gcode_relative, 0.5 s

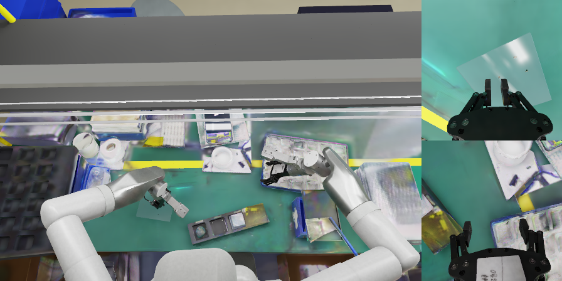R 446 -260 180, 24 52 -82, 91 -41 0, 69. L 393 169 47, 0 1 -100, -77 63 0, 14. Camera 49 -35 1315, 44 -1 -90, -7 -100 -2

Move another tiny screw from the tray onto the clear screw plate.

T2 G91 G1 X-21.1 Y-63.8 Z10.3 A-0.5 B-0.3 C-26.8 S14.0
